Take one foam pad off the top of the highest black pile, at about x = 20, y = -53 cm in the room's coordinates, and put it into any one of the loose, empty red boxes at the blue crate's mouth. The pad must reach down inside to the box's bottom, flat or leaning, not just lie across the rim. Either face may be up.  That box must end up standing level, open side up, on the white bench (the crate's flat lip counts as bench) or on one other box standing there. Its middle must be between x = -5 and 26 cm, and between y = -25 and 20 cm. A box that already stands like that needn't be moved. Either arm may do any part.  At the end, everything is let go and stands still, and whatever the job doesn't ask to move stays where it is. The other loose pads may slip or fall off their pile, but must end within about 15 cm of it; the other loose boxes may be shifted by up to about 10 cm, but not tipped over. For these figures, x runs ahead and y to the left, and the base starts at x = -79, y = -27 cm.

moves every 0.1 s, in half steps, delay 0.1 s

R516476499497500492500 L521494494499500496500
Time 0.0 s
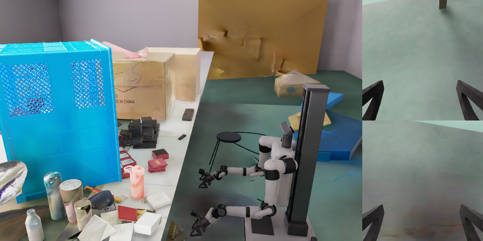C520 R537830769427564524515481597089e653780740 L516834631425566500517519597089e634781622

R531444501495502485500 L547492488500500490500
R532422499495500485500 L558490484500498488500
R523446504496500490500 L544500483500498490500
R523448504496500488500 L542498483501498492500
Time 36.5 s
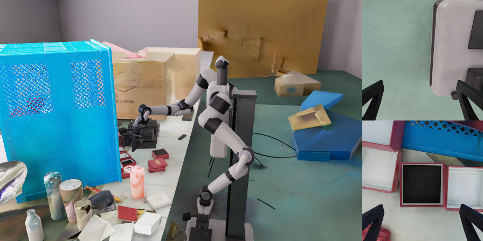C520 R421697655464590475443500582089e507644703 L527784569493600501516500599089e580667574

hold
hold
hold
hold
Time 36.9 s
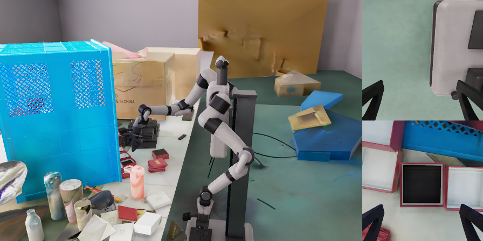C520 R421697655464590475443500582089e507644703 L527784569493600501516500599089e580667574

done
